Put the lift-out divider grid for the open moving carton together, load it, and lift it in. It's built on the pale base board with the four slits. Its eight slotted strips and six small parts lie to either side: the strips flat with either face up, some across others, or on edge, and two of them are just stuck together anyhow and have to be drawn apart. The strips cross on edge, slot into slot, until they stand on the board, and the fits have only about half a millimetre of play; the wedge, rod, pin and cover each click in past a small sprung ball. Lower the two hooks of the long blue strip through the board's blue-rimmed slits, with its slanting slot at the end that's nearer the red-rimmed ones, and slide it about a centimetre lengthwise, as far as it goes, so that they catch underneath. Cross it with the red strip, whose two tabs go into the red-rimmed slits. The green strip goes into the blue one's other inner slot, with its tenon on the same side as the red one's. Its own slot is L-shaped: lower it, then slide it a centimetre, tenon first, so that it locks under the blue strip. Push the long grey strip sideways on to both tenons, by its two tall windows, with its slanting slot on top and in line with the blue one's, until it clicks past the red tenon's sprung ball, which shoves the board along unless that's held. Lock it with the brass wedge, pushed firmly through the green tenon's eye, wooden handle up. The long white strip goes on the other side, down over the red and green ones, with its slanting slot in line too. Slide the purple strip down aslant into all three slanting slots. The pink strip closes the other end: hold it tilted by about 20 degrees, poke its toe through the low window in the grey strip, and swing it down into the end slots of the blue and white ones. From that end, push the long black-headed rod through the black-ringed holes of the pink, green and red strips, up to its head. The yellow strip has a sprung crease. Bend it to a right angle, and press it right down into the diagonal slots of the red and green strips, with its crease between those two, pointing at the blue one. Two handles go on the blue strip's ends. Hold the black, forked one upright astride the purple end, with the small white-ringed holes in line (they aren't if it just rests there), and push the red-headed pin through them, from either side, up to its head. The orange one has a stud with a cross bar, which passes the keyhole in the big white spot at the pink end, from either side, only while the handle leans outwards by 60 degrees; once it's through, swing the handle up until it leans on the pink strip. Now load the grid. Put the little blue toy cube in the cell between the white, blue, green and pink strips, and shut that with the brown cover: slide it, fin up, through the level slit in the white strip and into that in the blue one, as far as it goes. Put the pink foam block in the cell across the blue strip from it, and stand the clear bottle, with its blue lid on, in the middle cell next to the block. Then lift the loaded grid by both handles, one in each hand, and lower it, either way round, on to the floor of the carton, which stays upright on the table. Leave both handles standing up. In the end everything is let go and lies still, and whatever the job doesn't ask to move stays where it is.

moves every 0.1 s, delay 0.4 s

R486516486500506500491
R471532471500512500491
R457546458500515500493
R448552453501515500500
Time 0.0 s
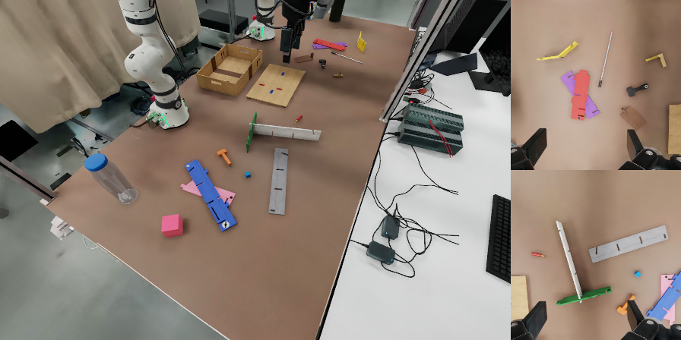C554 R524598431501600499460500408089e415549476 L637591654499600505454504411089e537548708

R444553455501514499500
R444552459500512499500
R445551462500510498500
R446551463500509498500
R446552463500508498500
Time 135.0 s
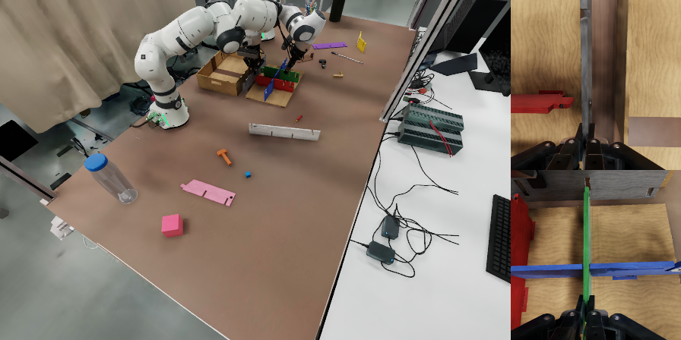C554 R539698575463591516540500592007e464604507 L491699576500600500408500539007e514562668

R501501502e512533472
R504501502503502501493e512543470
R507502502504503501493e510540478
R509501503504503500493
R509500504502502499493
R508500503
R507500503499500497493
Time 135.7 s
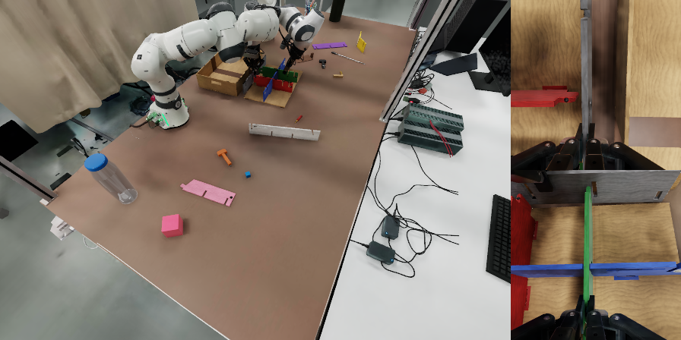C554 R537698574462592513537502593007e466610501 L491699576500600500408500539007e514562668

R506500503499500497493
R505500502
R503500501
R502500501
hold
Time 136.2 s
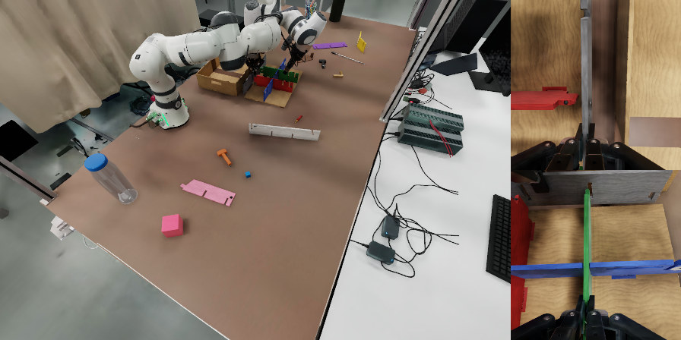C554 R538698574461590517540500592007e467616498 L491699576500600500408500539007e514562668

hold
hold
L501502499
L501504498501499500493
L502504497
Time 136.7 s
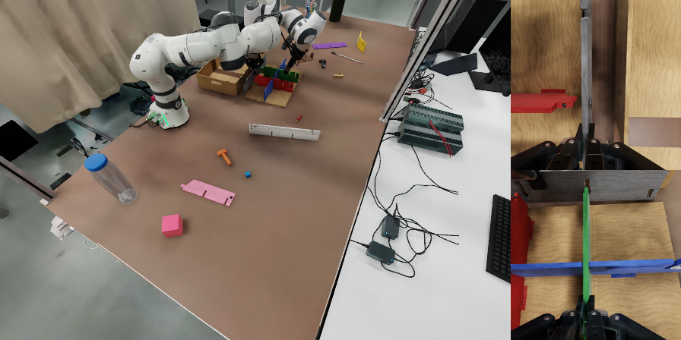C554 R539698575462591516539500592007e467617498 L491699576500600500408500539007e514562668

L503504495
L503503496
L502502497
L501502498
L501501498
L501501498
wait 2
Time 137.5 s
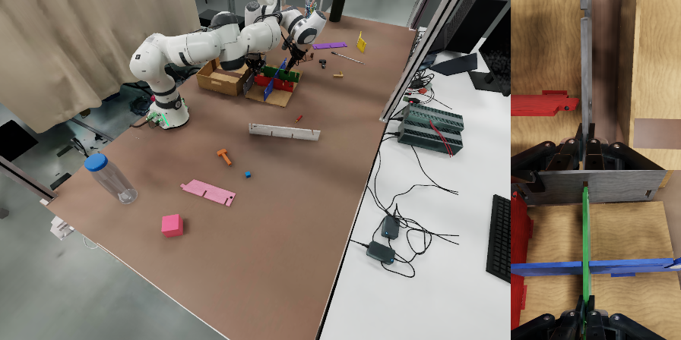C554 R540698575463591517540500592007e467617498 L492700575500600500407500538007e515563667

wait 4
L502500500
L504500501
L505500500
L506500500
L505499500
L505499500
L504499501
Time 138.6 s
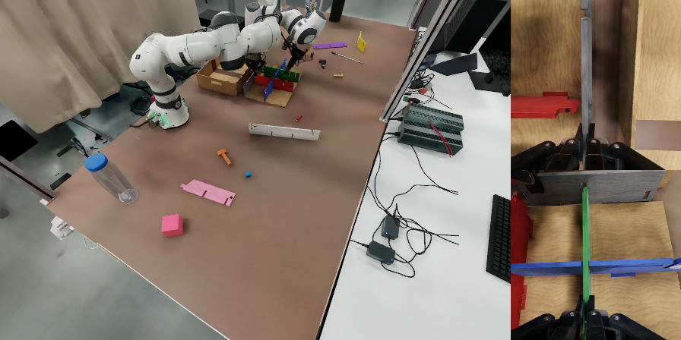C554 R540698575463591517540500592007e467617498 L492701575500600501407500538007e515563667

L504499501
L503499500
L502499500
L503499500
L503499499
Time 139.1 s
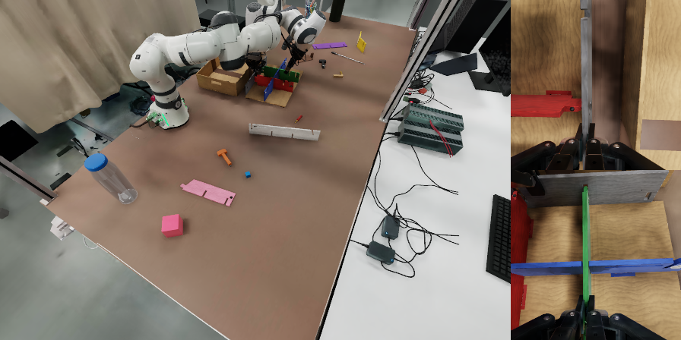C554 R540698575463591516539500592007e467616498 L493701575500600501407500537007e515563667

L504499499
L505499498
L504500499
L502500499
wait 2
L502500499
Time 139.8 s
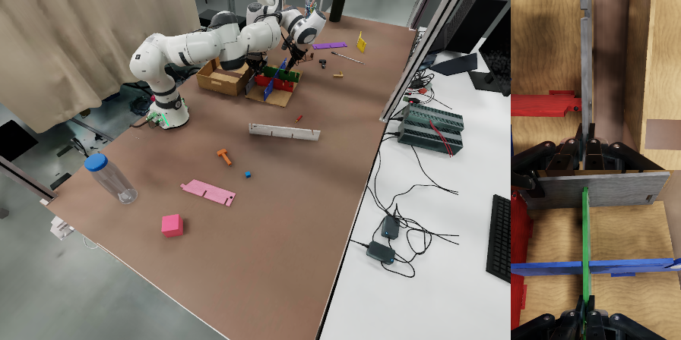C554 R540698575463591516539500592007e467616498 L494700574500600501407500537007e516563667

L503500498
L504500498
L505500497
L504500498
L503500499
L503500499
L503500499
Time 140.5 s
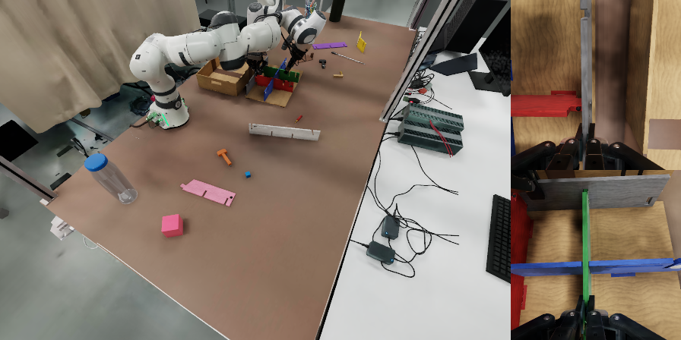C554 R540698575463591516540500592007e467616498 L495700574500600500407500538007e516563667

L503500499
L503500499
L502500499
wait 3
L503500499
L507500497
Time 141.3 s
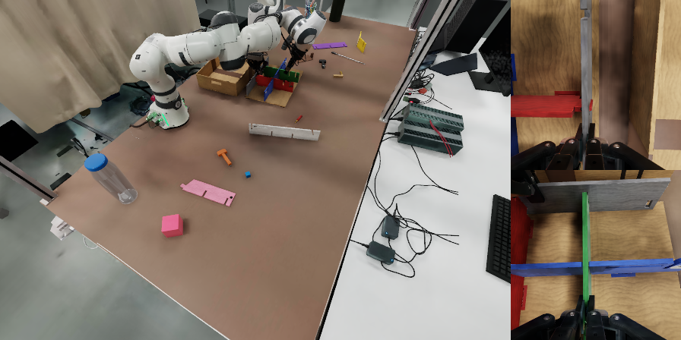C554 R539698575463591517540500592007e467616498 L496700573500600500407500538007e516564667

L510500496
L514500494
L513500494
L512500495
L508500497
L504500499
L503500499
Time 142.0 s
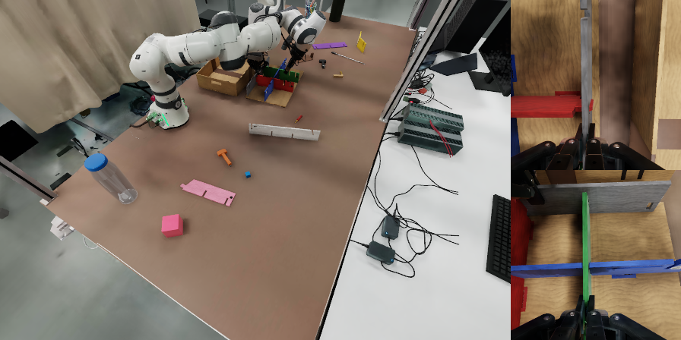C554 R539698575462591516539500592007e467616498 L498700573500600501408500539007e517564666

L503500499
L503500499
L503500499
L503500499
L503500499
L503500499
L503500499
L503500500
L503500500
L502500500
L502501500
R500500501500500500519 L502501500500500500519
R500500501500500500519 L502500500500500500519
R500500501500500500519 L502501500500500500519
R503499501500500499510 L497501502500500500510
R505498500 L491501503
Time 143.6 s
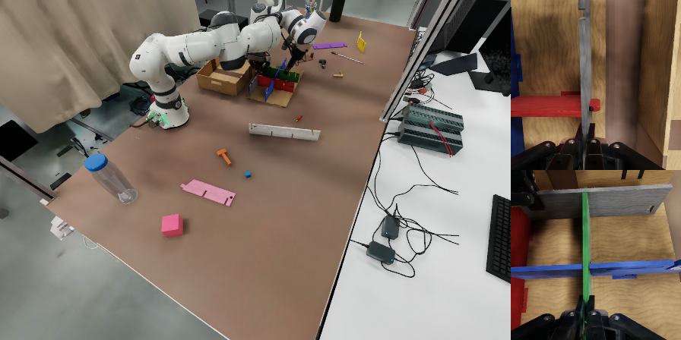C554 R539698575462591516540500592007e467616498 L499700572500600501407500538007e517564666

R505498500 L490501503
R505498500 L490501503
R505498500 L491501503
R505498500 L493501503
R504499501 L496500502
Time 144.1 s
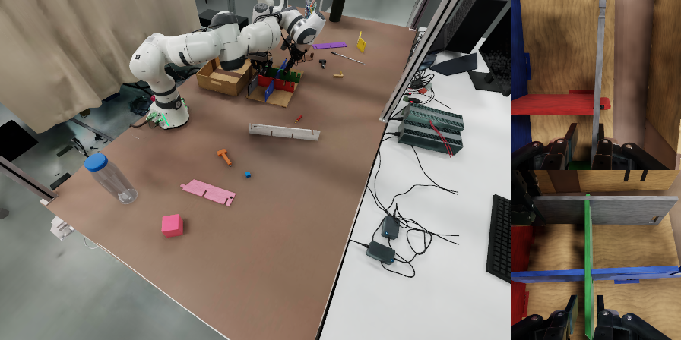C554 R538698575462591516539501592026e467616498 L502700571500600500407500538026e518564666

R503500501 L499500502
hold
R507486497 L500482501
R513471494 L500465500
R511472493 L505455521500496498508
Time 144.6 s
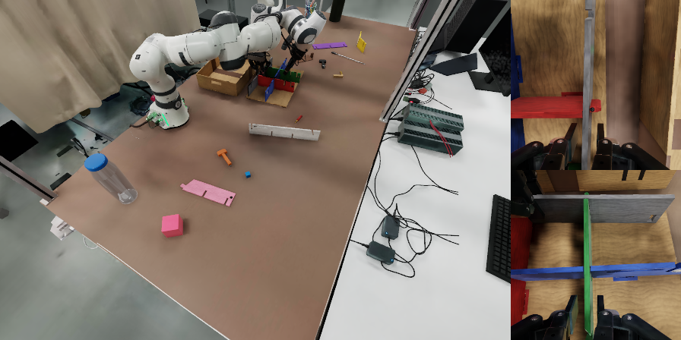C554 R539698575462591516539500592026e467616499 L500701572500600501408500539026e517564666

R507478495 L510451541499493497508
R502489497 L520455562498486493506
R498497498 L528459576498480490500
R497500498 L537464581496475488500
R497501497 L546467581494473485500
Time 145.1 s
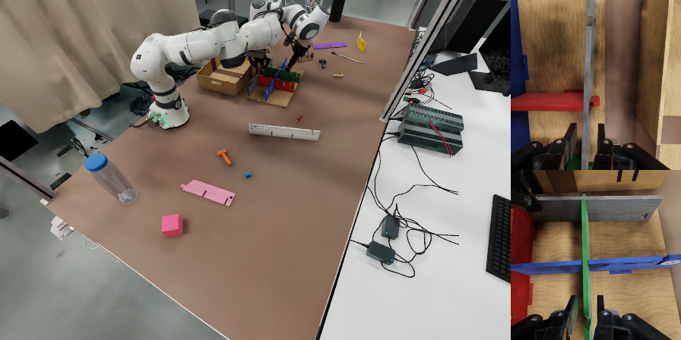C554 R543692574464592516541500591026e467616501 L499695573501600501407501537031e516561670

R498501498 L554471575492472484500
R498501499 L556474570491472484500
L557479561489473485500
L557483555488473485500
R499501501 L558487545487474485500
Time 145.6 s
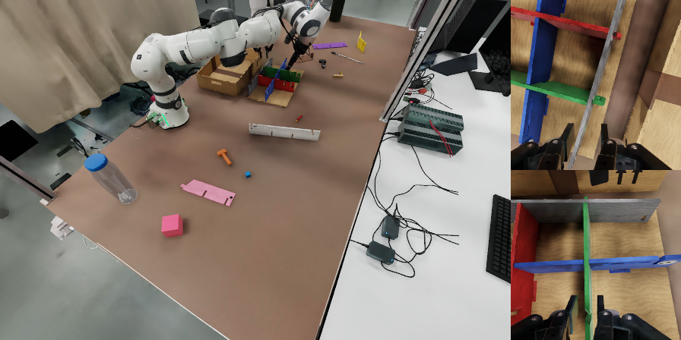C554 R543690574463592515539500592026e466615503 L511682599516599501401516507034e512548694

R499500501 L557490538485474486500
R491481494497501499514 L555494527484475486500
R483463487493501498514 L553498520483476487500
R470447477488503496512 L551502510482477487500
R460437468483505494500 L549505503481477488500
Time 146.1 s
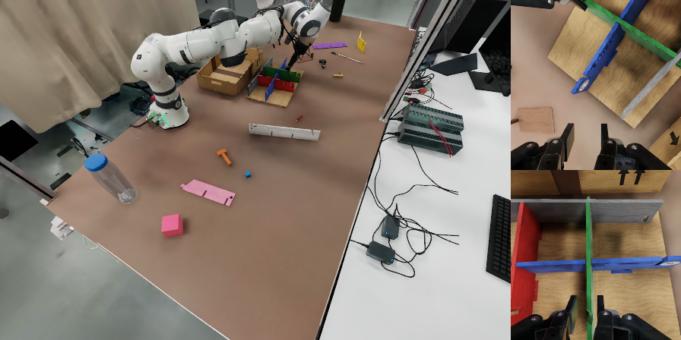C554 R543690573463592515539500592026e466613502 L532678619536593500411534470034e509543712

R448439460482507494500 L548509494480478488500
R439447455482509494500 L547513486480478489500
R430460452484511495500 L547519478480479490500
R426471451486512494500 L548522471479479490500
R423483451488514493500 L552525464479480490500
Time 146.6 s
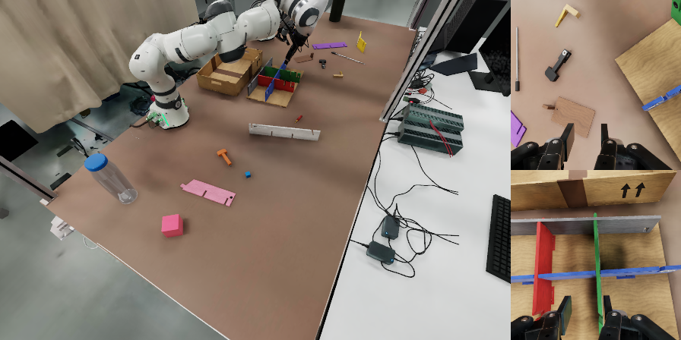C554 R537674570466594509542506590040e464602492 L553678625555584497434540436034e509543714

R420492452490515492500 L554527460479480490500
R418504453491517491500 L556530453478481490500
R416514454491519490500 L558533449478481490500
R423530459494522488500 L558535444477482491500
R430542465497524485500 L557536441477483491500
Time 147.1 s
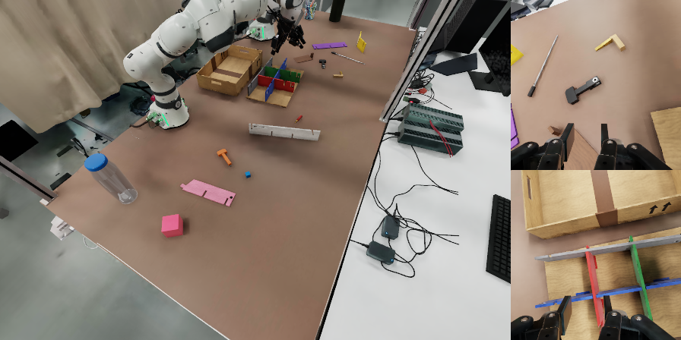C554 R515658557470595503554514583040e452582470 L573683620569572493461529413034e518546700

R449548475503524482500 L554537437482487493500
R466549483506522480500 L550536435486491495500
R481543492510519478500 L545535442492495497500
R489535499513517477500 L542533451496498498500
R498534505513514479500 L530524466
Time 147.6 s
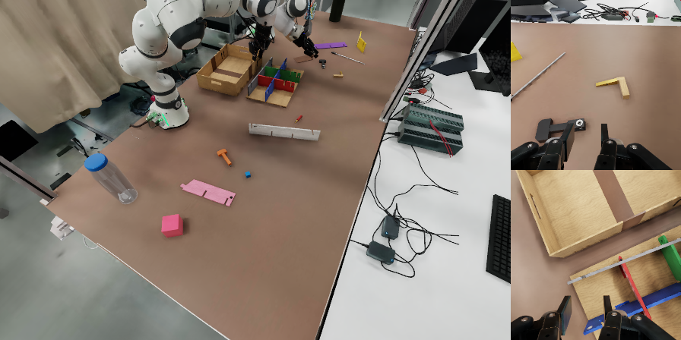C554 R493664545483598509575507565040e432570450 L594691604580559492486506401034e533557681

R504537508512511482500 L518516478
R501530507507507489500 L508508486
R495519506502503494500 L504503491
R492508507499501496500 L503500493
R492503507499500496500 L502500494
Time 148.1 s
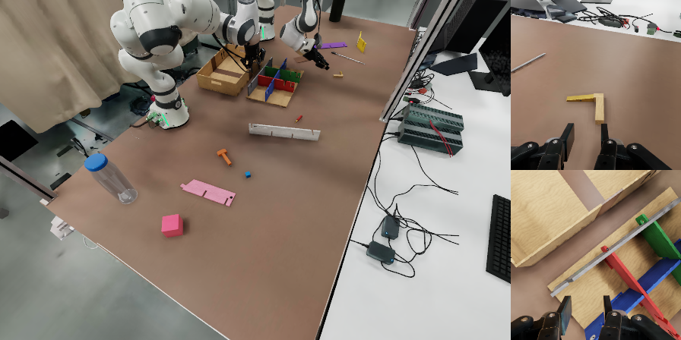C554 R494675544510596526585479547040e420568441 L607700590582557493491500400034e542569669

R491503505499500497500 L502501496
R491503504499500497500 L501502498
R490504503 L501503499
R492503502 L501502500
R495502500
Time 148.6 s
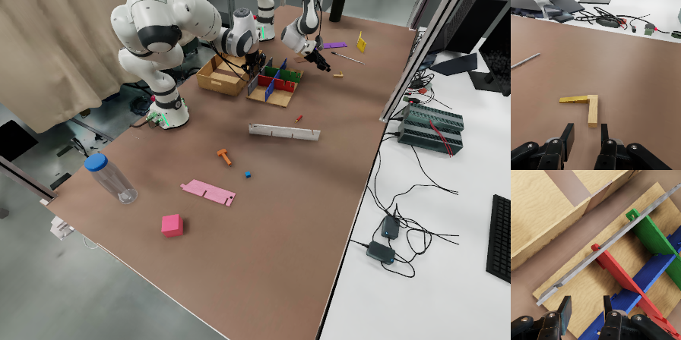C554 R496681544516594530586472543040e421567443 L608701588582556492491499400034e543571667

hold
hold
R501498500
R501498500
R501498500
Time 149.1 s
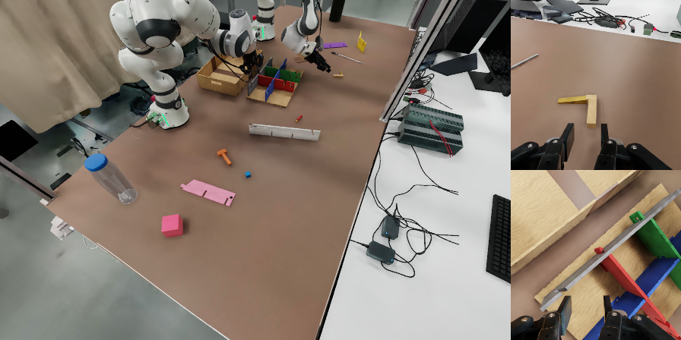C554 R494682545518594529585470543040e420564445 L609702588583556492490500400034e543572666

R501498500
R501498500
R501498500
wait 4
L512507499
L524515498
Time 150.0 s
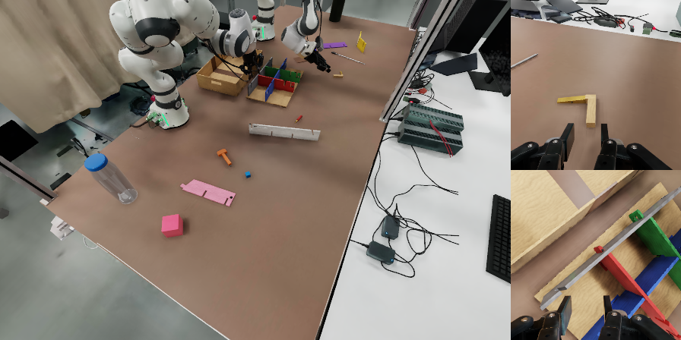C554 R494682545518594529585470543040e420564445 L608702587582556491490500401034e543572666

L532522496
L535528496
L530528495
L524525494
L517519493
L512514493
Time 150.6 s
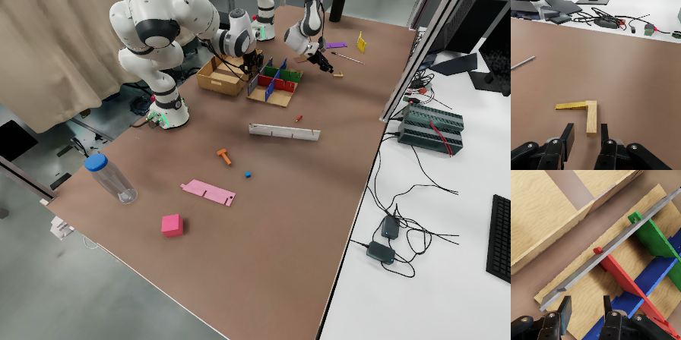C554 R494681545518594530585470543040e420565445 L614704588583556491489500401034e545574666

L507509494
L504506495
L502505496
L501504497
L501504498
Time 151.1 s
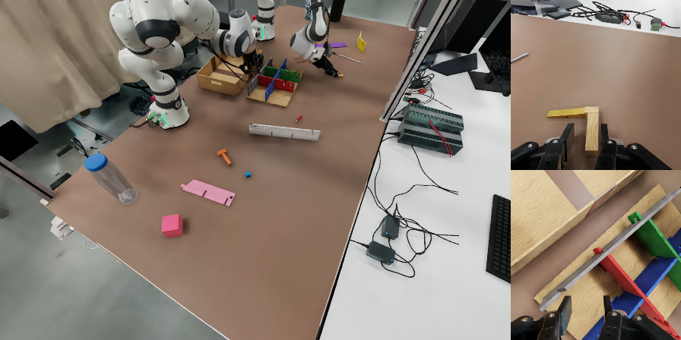C554 R494681545518594530585470542040e420565444 L622710587582556492490500401034e549580663

L501505498
L500505499
L500504499
L500502499
hold
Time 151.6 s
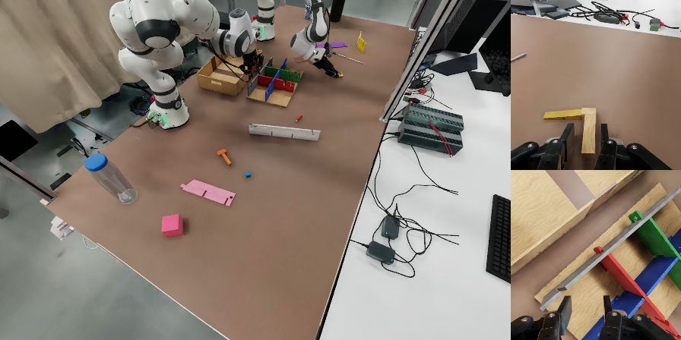C554 R494681545518594530585470543040e420565444 L623711586582556492490500401034e550581663

hold
hold
hold
hold
hold
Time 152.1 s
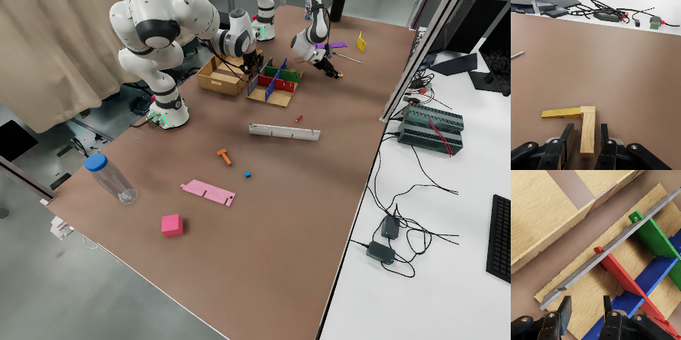C554 R494681545518594530585470543040e420565444 L623712586582556492490500401034e550582662

hold
hold
L500499501500499500466
L500499501500499500466
L500499501500499500469
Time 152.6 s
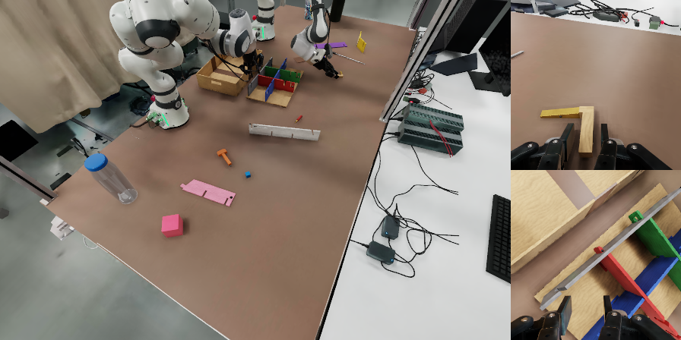C554 R494681545518594530585470543040e420565444 L623712586582556491490500401034e550582663

L500499502500499499479
L500499501500499499486
L500499501500499499486
L500499501500499499486
hold
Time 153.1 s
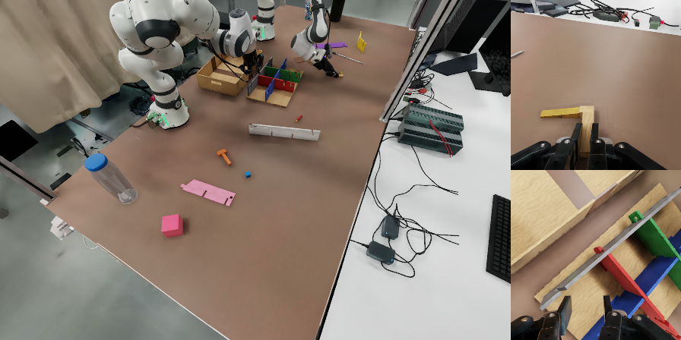C554 R494681545518594530585470543040e420565444 L623712586582556491490500401014e550582663

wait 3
L499490501
L499480501
L492469511504503501490
L485459521509507501490
L473456531519515501490
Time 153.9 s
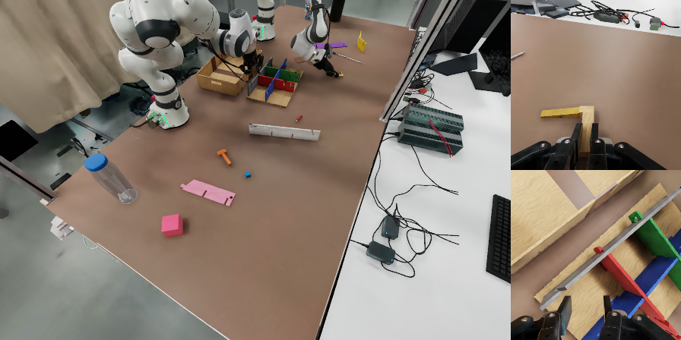C554 R494681545518594530585470543040e420565444 L623711586583556492490500401014e550581663

L464455538528521502490
L454458541533526503490
L449459543535529503490
L443461543536530502490
L440462543536531502490
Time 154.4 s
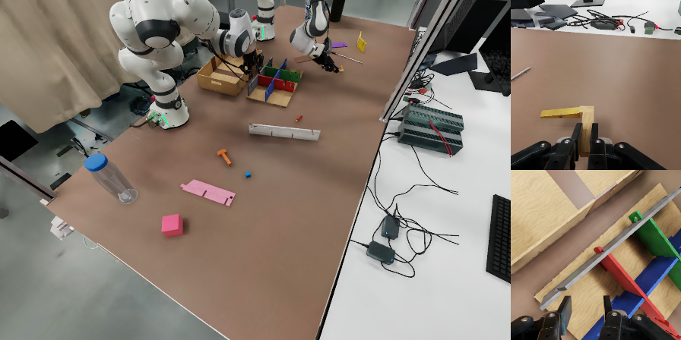C554 R494681545518594530585470543040e420565444 L619701590582556491480514403014e546573668

L436464542536532502490
L434465540535533501490
L433467539534533501490
L433468537534533500490
L432471534533534500490
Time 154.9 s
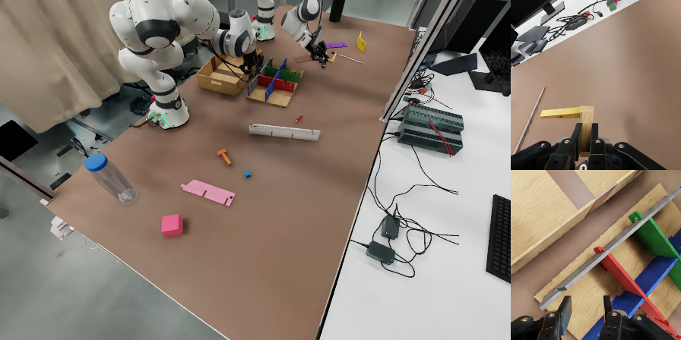C554 R494681545518594530585470543040e420565444 L603691600578562490452549428014e536559679

L432472530532535500490
L433473526531536500490
L434474522531536500490
L434475518530536499490
L434476514530537499490
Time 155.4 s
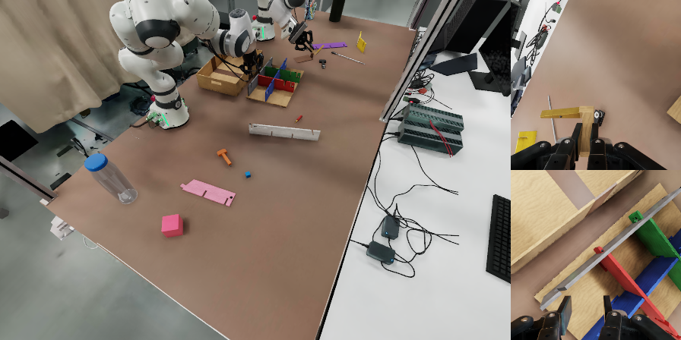C554 R494681545518594530585470543040e420565444 L577682612573568488431571485014e521548696

L435478511529538499490
L437480509529538498490
L439484508528538498490
L441487507528538497490
L445492506527539496490
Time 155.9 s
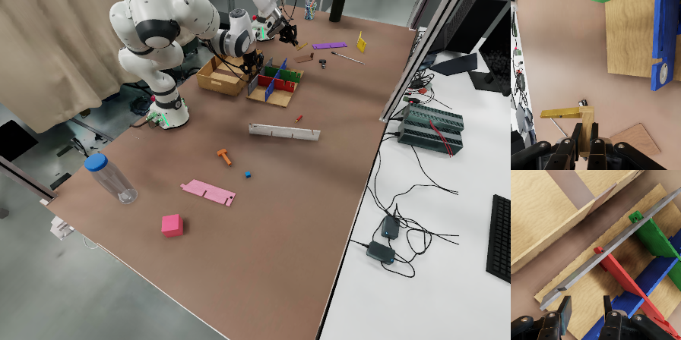C554 R494681545518594530585470543040e420565444 L554676616567573486436567538014e511544708

L447496504527539496490
L451501502526539496490
L454506500526539496490
L459512496526539496490
L462518492526540496490
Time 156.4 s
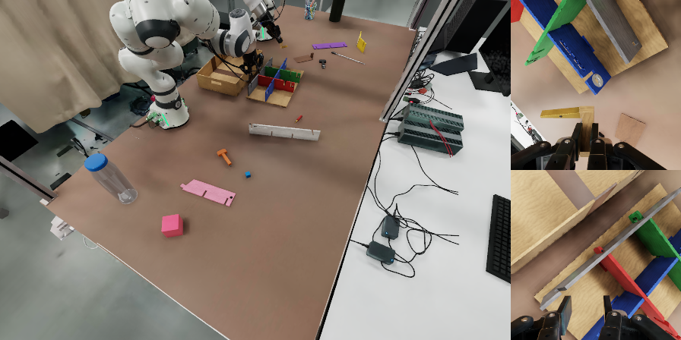C554 R494681545518594530585470543040e420565444 L531673617561577482467545583014e505543717

L466526485524536497490
L469533479521532498490
L478536476514522499490
L485538474508514500490
L491536476504508501490
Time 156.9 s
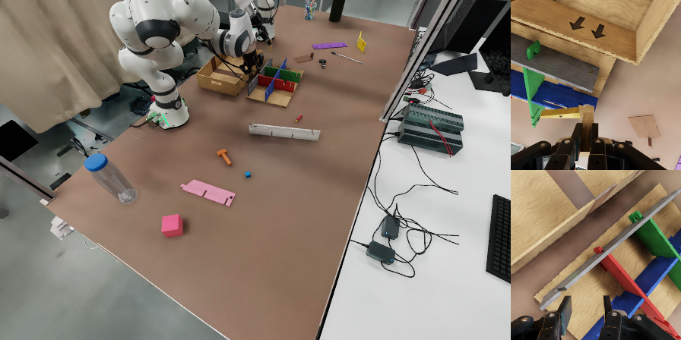C554 R494681545518594530585470543040e420565444 L515676618556580480514515598014e505543715

L496533478501505502490
L501529479500503502490
L503526480499502503490
L501518483499501503490
L500511486499501503490
